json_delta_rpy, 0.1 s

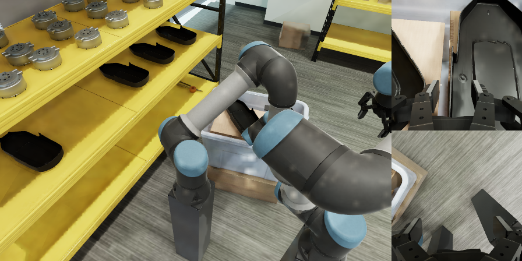R 330 -250 304, -1 1 -100, -69 -73 0, 85. L 620 95 -115, 65 6 -76, 18 -98 8, 38. Camera -500 -37 952, 60 32 -73, 47 -88 0

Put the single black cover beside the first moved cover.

{"left": {"position": {"x": 0.3, "y": -0.1, "z": -1.5}}}
